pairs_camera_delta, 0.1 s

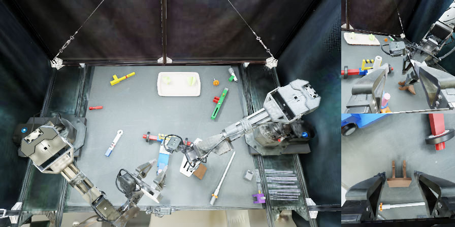R 86 209 908, -8 38 92, 51 -78 37, 49. L -38 185 768, 58 -71 40, 77 30 -57, 49. Camera 974, 2 -41 -91

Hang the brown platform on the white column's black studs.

R: position x=+0 y=+0 z=+0 rotation rx=+0.0 ry=-0.1 rz=+0.0 grip=+1 | L: position x=+5 y=+7 z=+4 rotation rx=+1.0 ry=+3.7 rz=-0.1 grip=-1
